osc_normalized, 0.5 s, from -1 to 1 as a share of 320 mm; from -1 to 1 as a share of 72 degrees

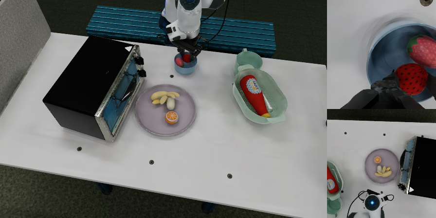R 235 69 54, -26 0 -96, -35 -93 10, 36. Camera 1101 99 918, -54 -9 -84, -16 99 -1

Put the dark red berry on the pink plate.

[0.371, -0.012, 0.094, 0.005, -0.059, 0.189, 0.99]
